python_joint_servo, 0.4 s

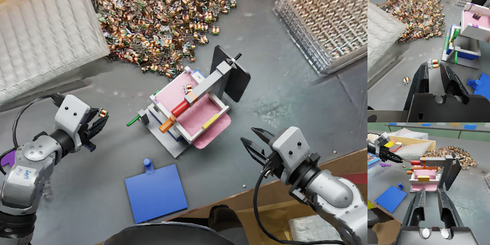R joints 12 -60 -15 -47 60 35 14, 241 -120 178, 66 63 -40, 69 -72 0, 22. L joints -7 53 10 -25 -36 53 -25, 304 188 99, 68 -43 -59, -54 -84 -1, 22. Camera 107 3 718, 28 0 -96, 2 -100 0
right.servo_j([0.209, -1.039, -0.262, -0.829, 1.054, 0.602, 0.246])
right.gripper.move(0.022)
left.servo_j([-0.128, 0.928, 0.168, -0.434, -0.626, 0.932, -0.437])
left.gripper.move(0.022)

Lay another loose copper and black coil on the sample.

left.servo_j([-0.182, 0.976, 0.274, -0.723, -0.798, 0.999, -0.465])
left.gripper.move(0.000)
